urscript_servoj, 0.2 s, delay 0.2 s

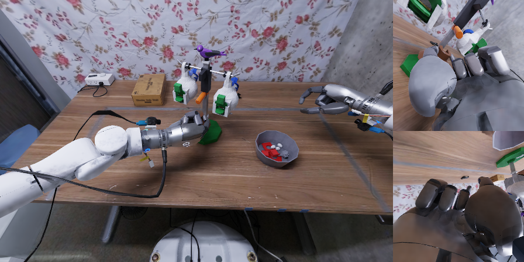R joints -47 -59 -15 -67 -1 39 13, 595 -345 151, 25 66 -71, -97 17 -18, 26, tips -40 -142 235, -39 -177 235, -13 -138 139, 5 -143 129, 24 -148 124. L joints 35 53 53 -100 156 15 26, 558 31 143, 97 -25 5, -26 -96 6, 35, tips -58 146 225, -58 192 226, -25 148 130, -6 152 122, 13 163 111. Camera 111 24 538, 69 1 -73, 0 -100 -1
servoj([-0.8252, -1.0230, -0.2562, -1.1773, -0.0197, 0.6760, 0.2196]) # right
rq_move(184) # right
set_thumb([-0.040, -0.142, 0.235]) # right
set_index([-0.039, -0.177, 0.235]) # right
set_middle([-0.013, -0.138, 0.139]) # right
set_ring([0.005, -0.143, 0.129]) # right
set_little([0.024, -0.148, 0.124]) # right
servoj([0.6092, 0.9332, 0.9195, -1.7538, 2.7216, 0.2640, 0.4502]) # left
rq_move(161) # left
set_thumb([-0.058, 0.146, 0.225]) # left
set_index([-0.058, 0.192, 0.226]) # left
set_middle([-0.025, 0.148, 0.130]) # left
set_ring([-0.006, 0.152, 0.122]) # left
set_little([0.013, 0.163, 0.111]) # left

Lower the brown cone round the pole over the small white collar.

rq_move(175) # right
set_thumb([-0.040, -0.143, 0.235]) # right
set_index([-0.038, -0.176, 0.234]) # right
servoj([0.5852, 0.9037, 0.9242, -1.7351, 2.7272, 0.2463, 0.4556]) # left
rq_move(255) # left
set_thumb([-0.058, 0.145, 0.226]) # left
